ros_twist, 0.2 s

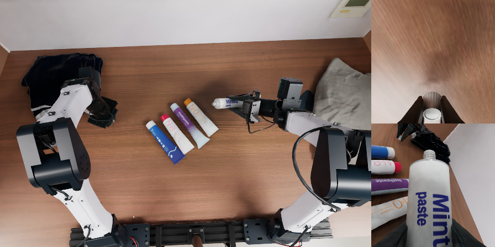R 398 -129 134, 29 94 -19, 77 -11 63, 30. L 396 298 26, 2 -4 -100, 92 -39 4, 16. Camera 72 27 796, 36 -1 -93, -4 -100 -1

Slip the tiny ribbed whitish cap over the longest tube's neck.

right_twist: {linear: {x: 0.000, y: 0.000, z: 0.000}, angular: {x: 0.00, y: 0.00, z: 0.00}}
right_gripper: {position: 0.014}
left_twist: {linear: {x: 0.071, y: -0.264, z: 0.103}, angular: {x: -0.46, y: -0.80, z: -1.14}}
left_gripper: {position: 0.009}
